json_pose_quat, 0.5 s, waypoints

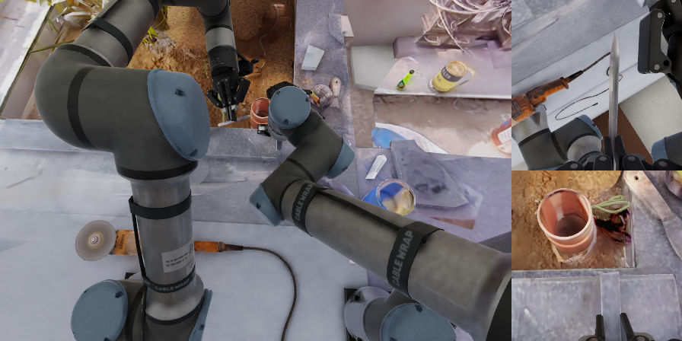R 486 -39 99, 34 0 -94, 2 -100 1, 17. L 462 93 220, -92 -20 -33, 1 -87 50, 6. Camera 101 -3 780, 36 4 -93, 7 -100 -2
{"right": {"position": [0.486, -0.039, 0.099], "rotation": [0.002, 0.985, 0.009, 0.173], "gripper": 0.017}, "left": {"position": [0.462, 0.093, 0.220], "rotation": [0.219, 0.803, -0.138, -0.536], "gripper": 0.006}}

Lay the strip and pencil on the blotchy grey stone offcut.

{"right": {"position": [0.513, -0.213, 0.092], "rotation": [0.005, 0.989, 0.069, 0.130], "gripper": 0.000}, "left": {"position": [0.462, 0.093, 0.219], "rotation": [0.219, 0.804, -0.138, -0.536], "gripper": 0.000}}
